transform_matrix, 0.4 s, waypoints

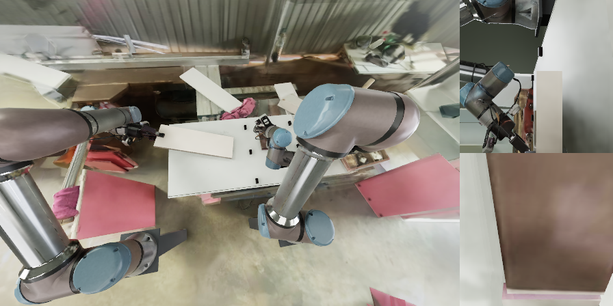R 563 -337 42, 69 -8 -72, 9 100 -3, 60. L 533 257 80, -29 -95 -9, 2 9 -100, 16. Camera 73 4 781, 41 -13 -90, -15 -99 8
right matrix: -0.718 0.086 0.691 0.563 0.041 0.996 -0.081 -0.337 -0.695 -0.030 -0.718 0.042; gripper: 0.060
left matrix: -0.958 0.019 -0.286 0.533 0.286 0.090 -0.954 0.257 0.007 -0.996 -0.092 0.080; gripper: 0.016

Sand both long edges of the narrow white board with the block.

right matrix: -0.713 0.085 0.696 0.564 0.039 0.996 -0.082 -0.337 -0.700 -0.032 -0.714 0.038; gripper: 0.088
left matrix: -0.964 0.003 -0.266 0.536 0.266 -0.007 -0.964 0.269 -0.005 -1.000 0.006 0.026; gripper: 0.044
